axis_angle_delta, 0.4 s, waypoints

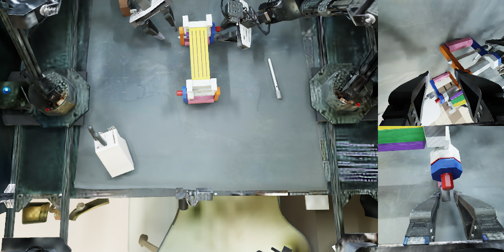R 205 -71 51, 0 77 -64, 100 0 0, 23. L 202 99 72, -39 -55 -74, 28 -83 48, 44. Camera -291 28 1039, 18 1 -98, -1 -100 -1

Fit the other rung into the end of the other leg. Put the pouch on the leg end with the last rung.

right position: -0.3 -1.8 1.8; rotation: -0.24 0.44 0.87 0.5; gripper: 3.6
left position: 4.2 6.3 1.6; rotation: 0.71 -0.70 0.05 18.7; gripper: 5.2
